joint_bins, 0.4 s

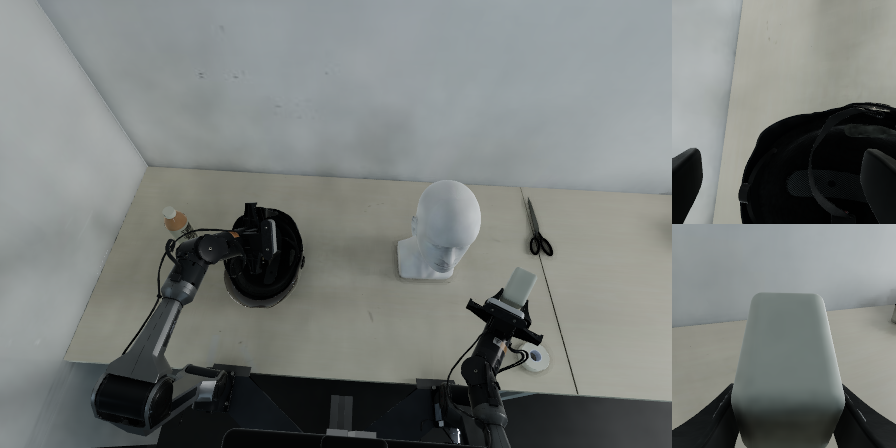R joints -4 38 -5 60 -34 -59, 217 -417 215, 83 -54 -15, -52 -84 15, 50. L joints -7 72 -59 -35 43 106, 330 168 266, 60 -46 -65, -76 -8 -64, 88. Camera -85 -1 1012, 52 2 -86, 6 -100 2

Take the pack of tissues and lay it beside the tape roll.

128 198 114 150 84 169 19 128 128 128 128 128 129 231
